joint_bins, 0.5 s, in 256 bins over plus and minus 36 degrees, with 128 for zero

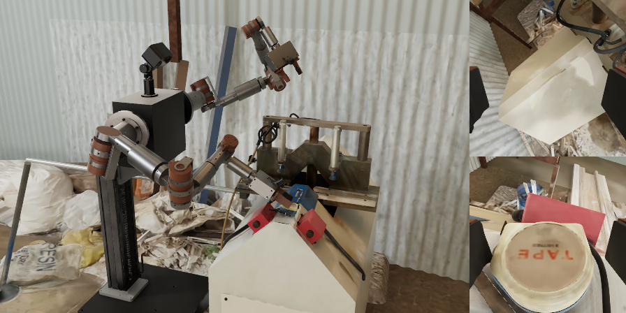R joints -18 58 22 -107 21 88 60, 611 -213 110, 86 6 -51, 18 -96 19, 72. L joints -29 54 -40 -94 -83 129 -25, 470 413 440, 59 -3 -81, -52 -78 -35, 72. Camera 941 -1677 821, -32 88 -34, 94 34 0

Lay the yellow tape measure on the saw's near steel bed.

128 131 125 132 124 128 129 255 128 128 128 128 128 128 128 255
